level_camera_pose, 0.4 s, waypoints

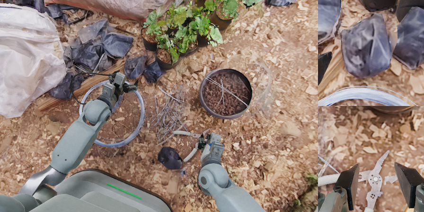R 219 1056 -11, 12 87 47, 97 1 -26, 43. L -150 1061 284, 32 66 68, 91 0 -42, 101. Camera 1190, 0 99 12, 100 0 0
R555764247512587547597501474043 L463765321532566568591500458101

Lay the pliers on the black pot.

R549789236521593531583500445044 L463779331521574564595500469101
